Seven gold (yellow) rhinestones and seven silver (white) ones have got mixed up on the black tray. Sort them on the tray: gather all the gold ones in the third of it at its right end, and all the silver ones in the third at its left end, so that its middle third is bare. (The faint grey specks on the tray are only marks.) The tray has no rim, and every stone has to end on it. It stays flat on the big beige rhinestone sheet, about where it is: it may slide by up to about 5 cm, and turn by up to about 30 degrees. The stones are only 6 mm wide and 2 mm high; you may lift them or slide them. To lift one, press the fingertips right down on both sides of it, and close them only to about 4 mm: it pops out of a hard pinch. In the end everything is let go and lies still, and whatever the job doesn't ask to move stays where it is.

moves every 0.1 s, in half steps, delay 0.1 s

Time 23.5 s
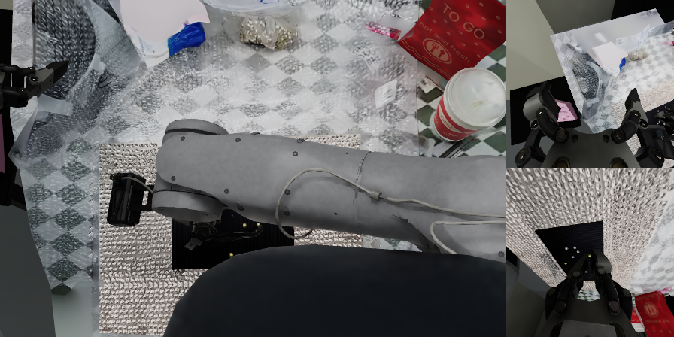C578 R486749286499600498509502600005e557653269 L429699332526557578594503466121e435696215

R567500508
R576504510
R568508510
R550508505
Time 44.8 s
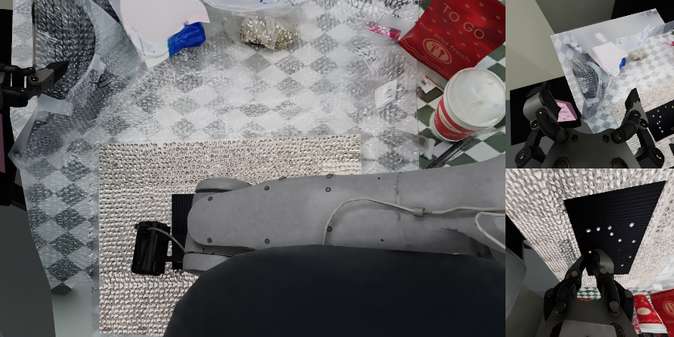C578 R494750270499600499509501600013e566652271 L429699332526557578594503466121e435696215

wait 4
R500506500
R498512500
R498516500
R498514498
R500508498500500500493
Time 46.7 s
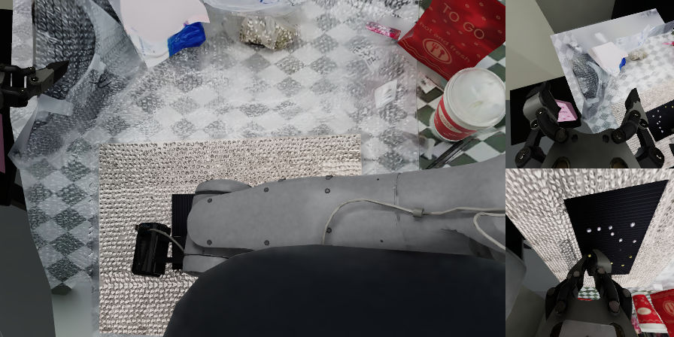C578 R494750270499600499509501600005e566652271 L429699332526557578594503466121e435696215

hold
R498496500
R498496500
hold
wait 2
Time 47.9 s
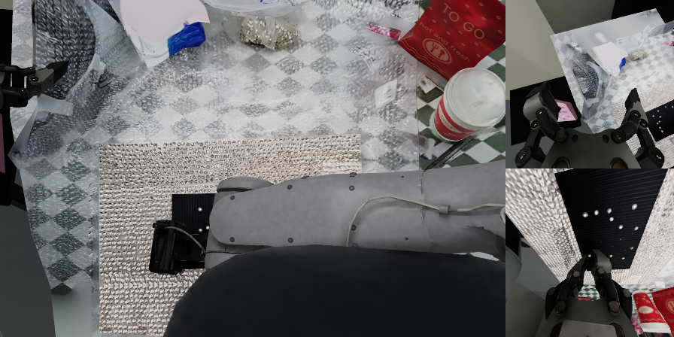C578 R503749271499600499509501600005e573650271 L429699332526557578594503466121e435696215

R540508506
R538512504
R531514503
R513512501
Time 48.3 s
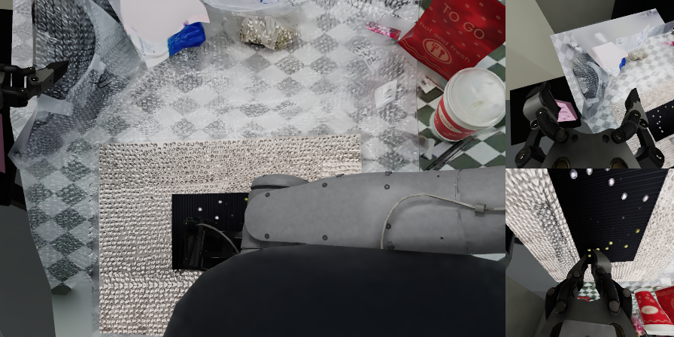C578 R510751272499600499510501600005e579649271 L429699332526557578594503466121e435696215

R500508500500498500509
R502504500500498500509
R500494500500500500506
R498488502e506502499
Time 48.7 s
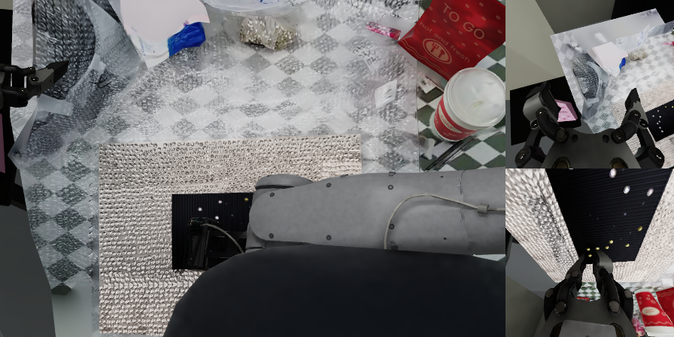C578 R510752272499600499509501600012e579649271 L429699332526557578594503466121e435696215

R471490517e480510500
R444496526
R453500520
R455500518
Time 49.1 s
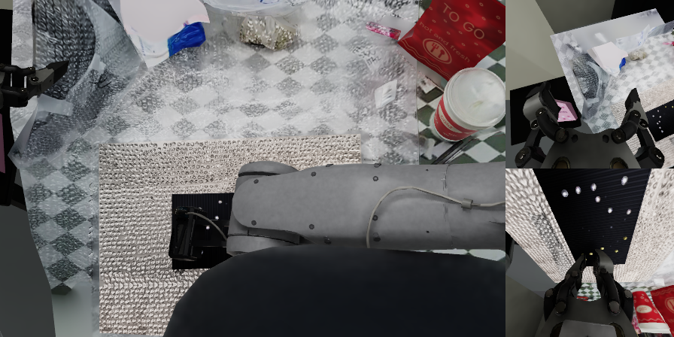C578 R505750276499600499510501600013e575650271 L429699332526557578594503466121e435696215

R455502520
R452500523
R472500512
R477500509
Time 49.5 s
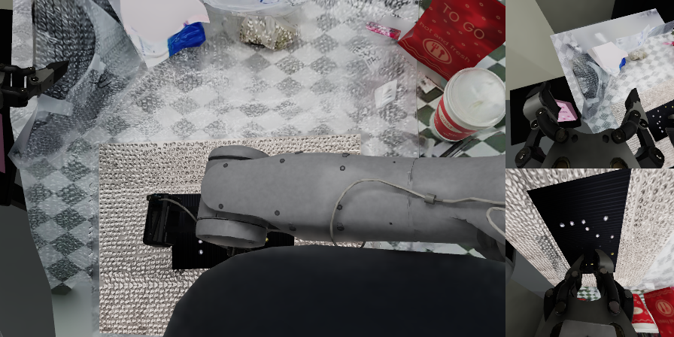C578 R497750280499600499510501600013e568652271 L429699332526557578594503466121e435696215

R477502509
R475500509
R479500507
R483502506
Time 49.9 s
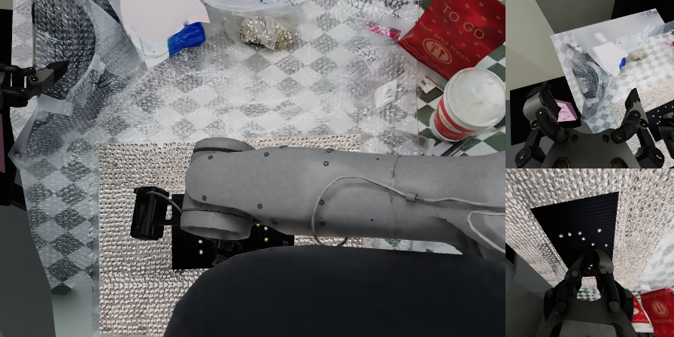C578 R493750282499600499510501600013e563652271 L429699332526557578594503466121e435696215

R487502505
R487502505
R487500505
R486500503
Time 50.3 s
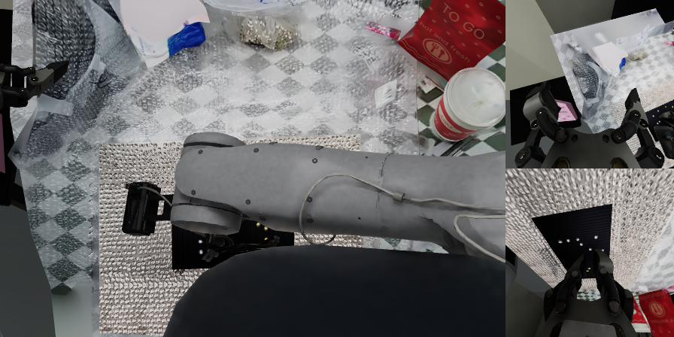C578 R490750284499600499510501600013e561652270 L429699332526557578594503466121e435696215

R492500502
R496502499
hold
hold
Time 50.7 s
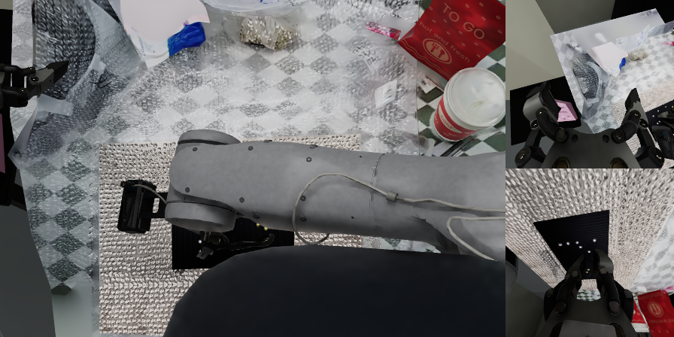C578 R489750284499600499510501600013e559653270 L429699332526557578594503466121e435696215

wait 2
R500508498
R502514500
R502516500
R502514500
R500508500500498500493
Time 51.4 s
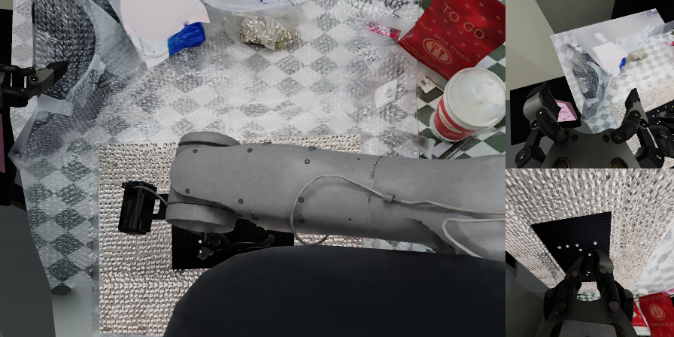C578 R489752284499600499510501600013e559654270 L429699332526557578594503466121e435696215

R502506500500498500494
R502506498
R503506495
R503506495
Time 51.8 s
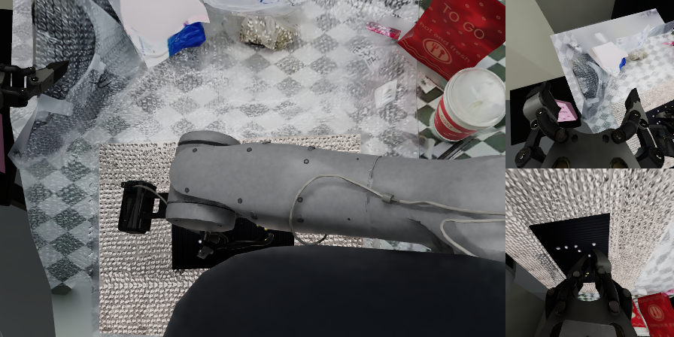C578 R488752284499600499509501600005e559654270 L429699332526557578594503466121e435696215

R503506495
R503492495
R503478495
R502480500
R499492504
hold
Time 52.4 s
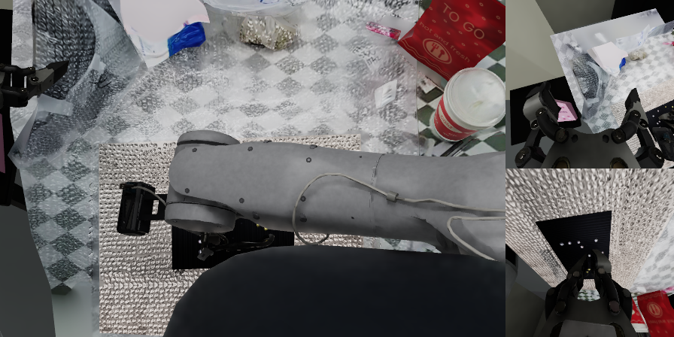C578 R489749283499600499509501600005e559652270 L429699332526557578594503466121e435696215

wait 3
R494498499
R487498499
R477502497
R471504496
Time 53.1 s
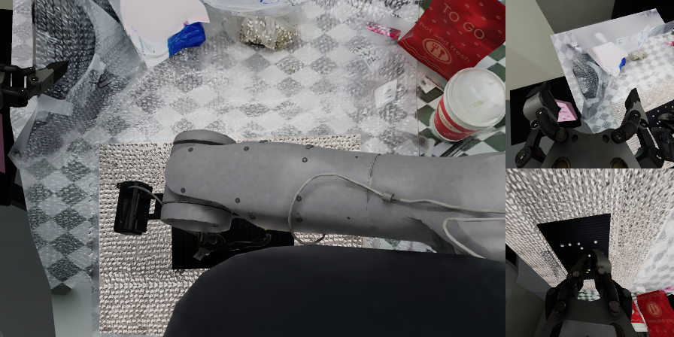C578 R487749284499600499509501600005e557653270 L429699332526557578594503466121e435696215

R472508494
R476512495
R487514497
R498512498
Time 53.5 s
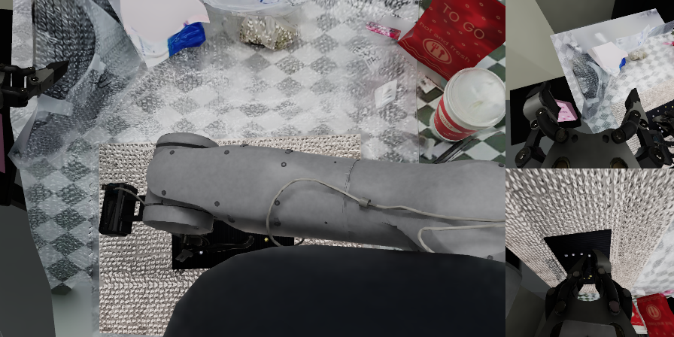C578 R482751283499600499509501600005e553654268 L429699332526557578594503466121e435696215

R502506500500500500509
R500502500500500500509
R502494502500500500506
R505488503
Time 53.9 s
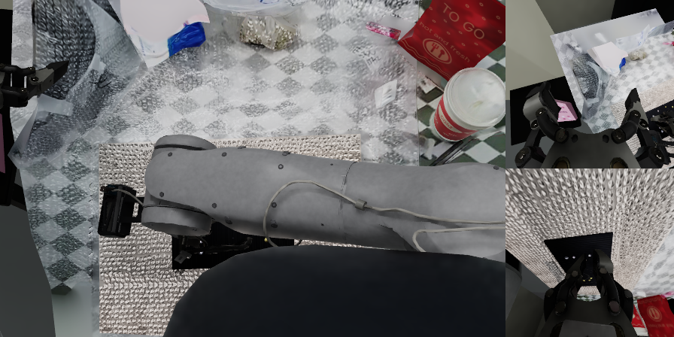C578 R482752283499600499509501600012e553655268 L429699332526557578594503466121e435696215

R515488513
R521494522
R524498524
R513498514
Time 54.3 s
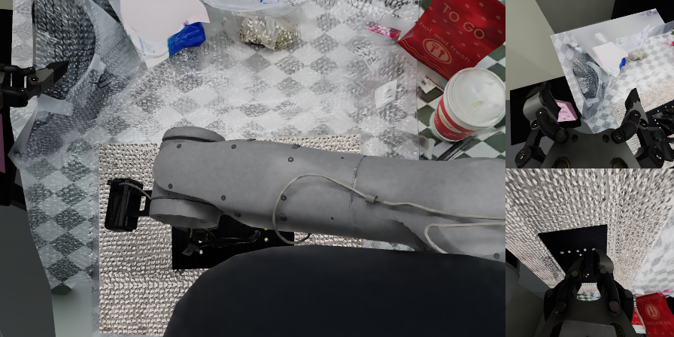C578 R485750285499600499509501600013e555653269 L429699332526557578594503466121e435696215

R510498510
R510498510
R513498512
R511498512
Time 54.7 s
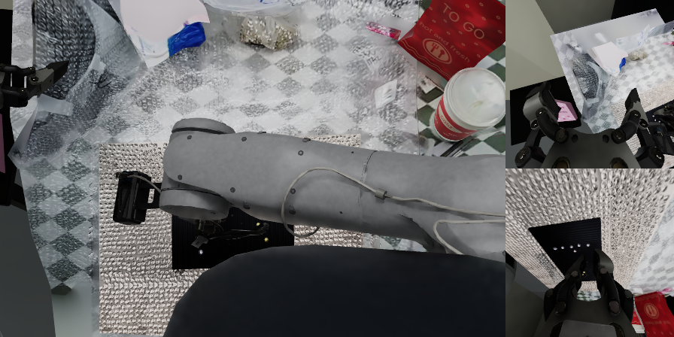C578 R487750287499600499509501600013e557653269 L429699332526557578594503466121e435696215

R510498510
R511498512
R508498508
R505498505
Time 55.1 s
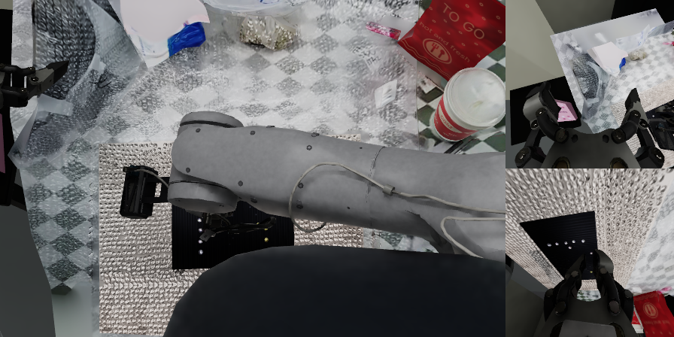C578 R489750289499600499509501600013e558653270 L429699332526557578594503466121e435696215

hold
hold
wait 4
R498506500
R498512500
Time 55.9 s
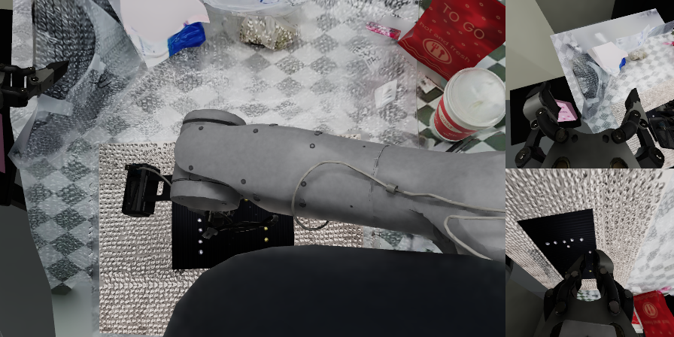C578 R490750290499600499509501600013e559653270 L429699332526557578594503466121e435696215

R500516500
R502516498
R502510498500500498493
R502506498500500498493
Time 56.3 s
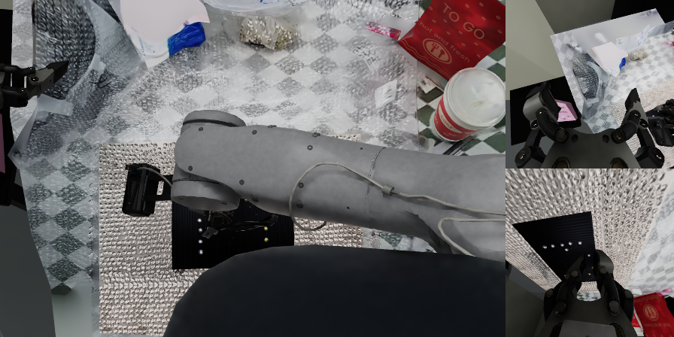C578 R489752290498600499509501600011e558653270 L429699332526557578594503466121e435696215

R501506496
R501504496
R501504496
R501504496
R501490496
R501478496
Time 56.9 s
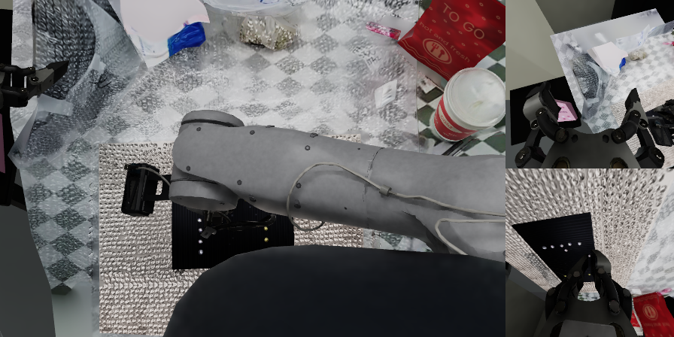C578 R489752289499600499509501600004e558653270 L429699332526557578594503466121e435696215

R500480502
R499490506
R500496502
R500496502
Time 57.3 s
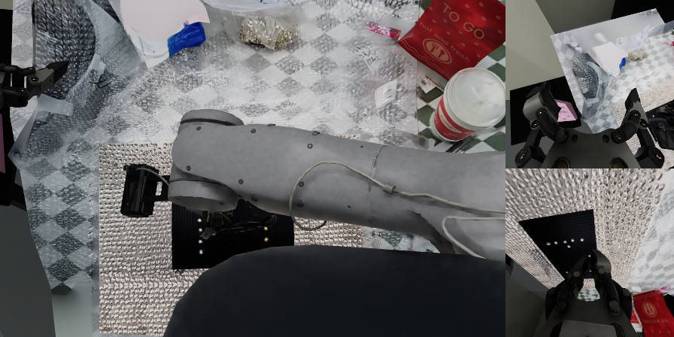C578 R490750289499600499509501600004e558652270 L429699332526557578594503466121e435696215

R500496502
hold
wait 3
R487500499
R474498495
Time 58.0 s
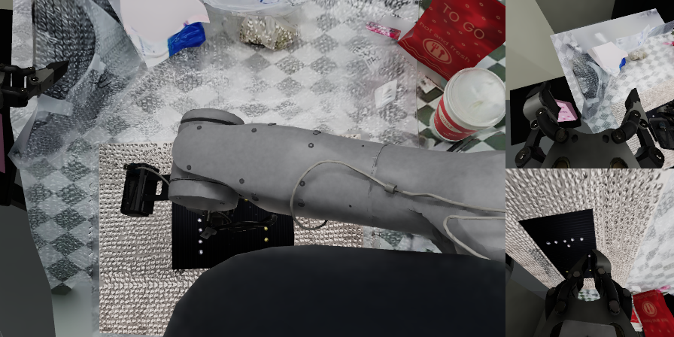C578 R489749290499600499509501600004e558652270 L429699332526557578594503466121e435696215

R456502487
R446506485
R451510484
R462514486
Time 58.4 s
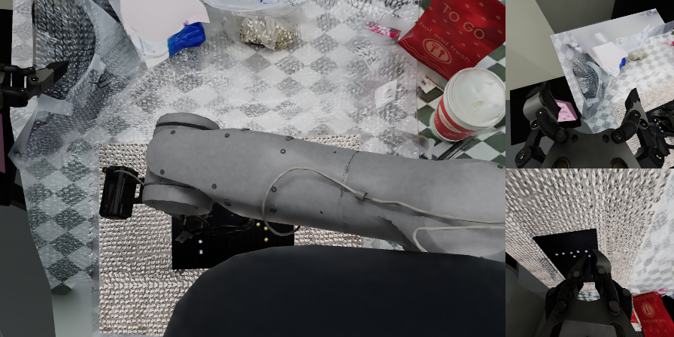C578 R482750288499600499510501600004e551653268 L429699332526557578594503466121e435696215

R480514492
R493514497
R500508500500500500510
R502504498500500500510
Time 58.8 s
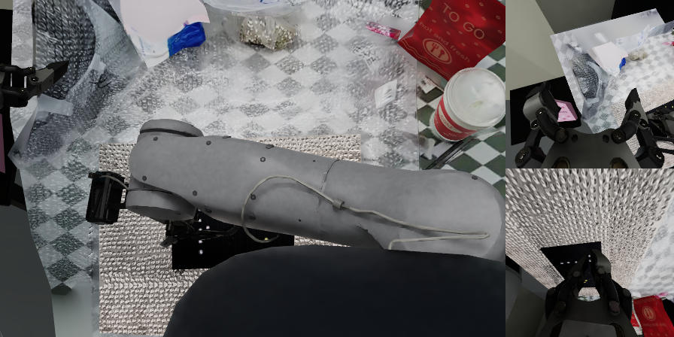C578 R478752287499600499510501600005e547655266 L429699332526557578594503466121e435696215

R502494500500498500507e508508498
R502486500e511504502
R527490502
R555496508
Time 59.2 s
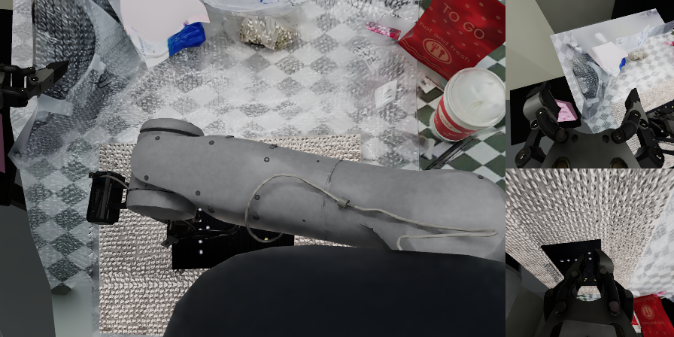C578 R479750287499600499509501600013e549656267 L429699332526557578594503466121e435696215

R569500516
R558500514
R548502512
R528502508
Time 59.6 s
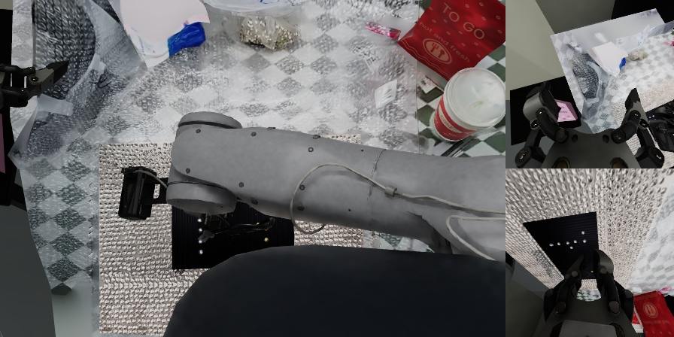C578 R490750289499600498509502600013e559654269 L429699332526557578594503466121e435696215

R524502505
R521500504
R524502505
R519502504
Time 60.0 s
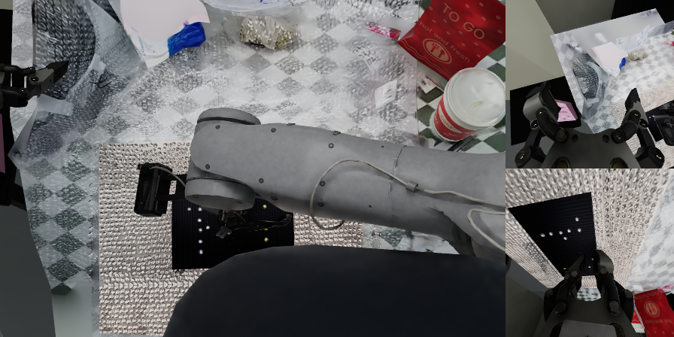C578 R495750290499600499509502600013e564653270 L429699332526557578594503466121e435696215

R517502502
R517500502
R517500502
R517502502
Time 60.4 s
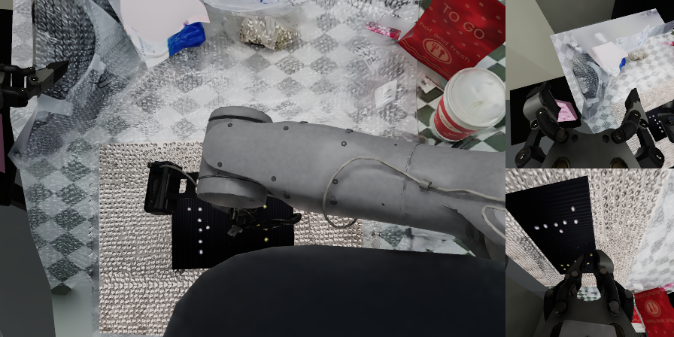C578 R497749290499600499509502600013e567653270 L429699332526557578594503466121e435696215

R511502502
R506502501
Re497490503
Re497490503
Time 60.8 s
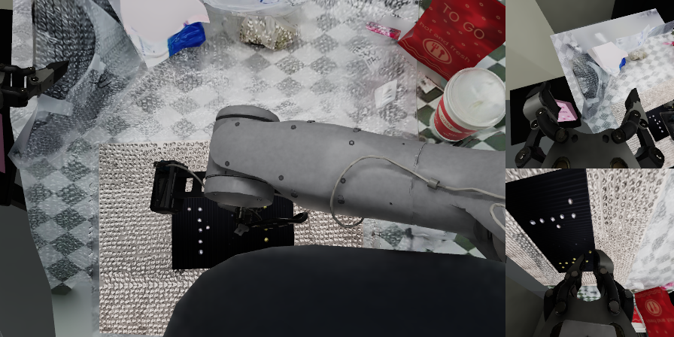C578 R499750290499600498509502600013e568652271 L429699332526557578594503466121e435696215

hold
hold
hold
hold
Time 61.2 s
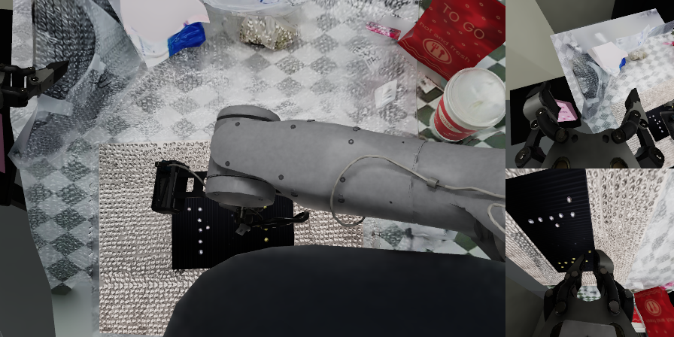C578 R499750290499600499509501600013e568652271 L429699332526557578594503466121e435696215

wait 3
R498506502
R498514500
R500516500
R502516500
R502508500500500500493
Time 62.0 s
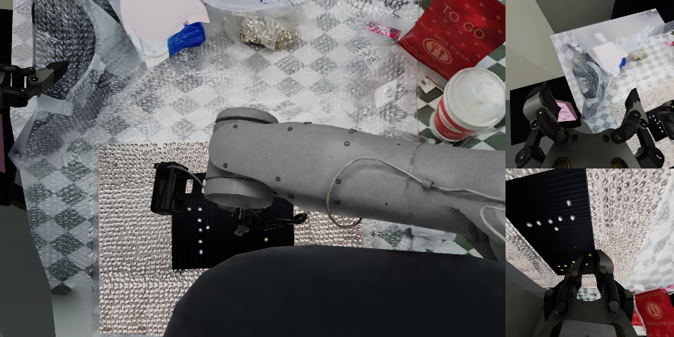C578 R499752291499600499509501600013e567652271 L429699332526557578594503466121e435696215

R502506500500500500493
R502506498
R503504497
R503504497
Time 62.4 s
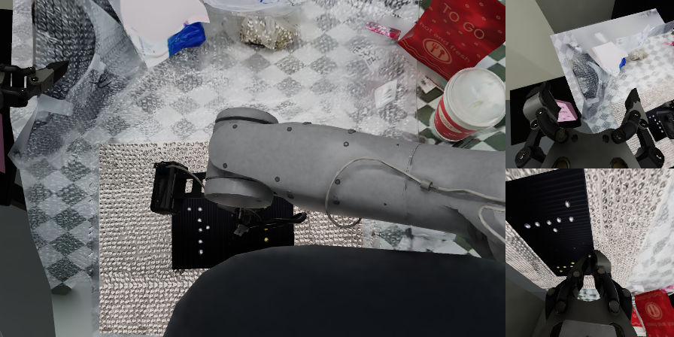C578 R499752291499600499509501600004e567652271 L429699332526557578594503466121e435696215

R503504497
R503492497
R503478497
R500480502
R497488507
R499494504
